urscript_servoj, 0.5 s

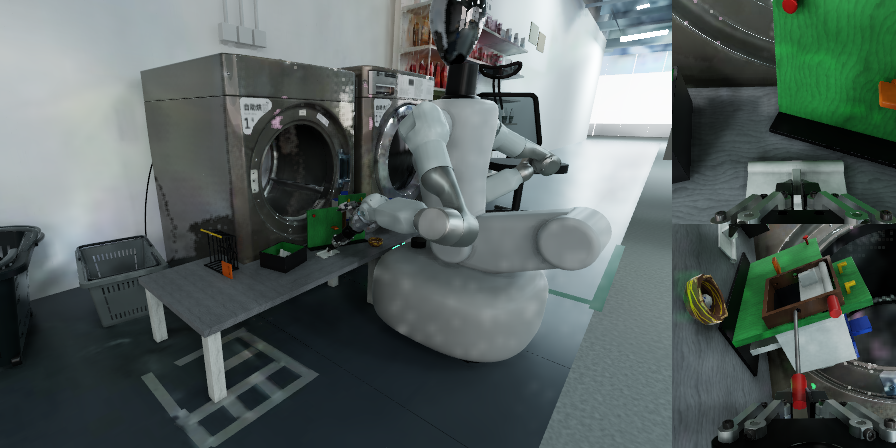R joints -112 40 16 124 -51 3 18, 296 -104 354, 79 57 -20, 33 -13 93, 14. L joints -78 64 154 -130 -33 36 -26, 348 251 260, 71 2 -70, 2 -100 0, 8. Camera -569 1156 758, 67 -68 -29, -71 -70 1
servoj([-1.9558, 0.6949, 0.2762, 2.1725, -0.8952, 0.0468, 0.3136]) # right
rq_move(217) # right
servoj([-1.3666, 1.1120, 2.6831, -2.2616, -0.5771, 0.6317, -0.4554]) # left
rq_move(235) # left

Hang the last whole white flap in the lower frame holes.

rq_move(255) # right
servoj([-1.2911, 1.0865, 2.6734, -2.3300, -0.5438, 0.5585, -0.4337]) # left
rq_move(255) # left
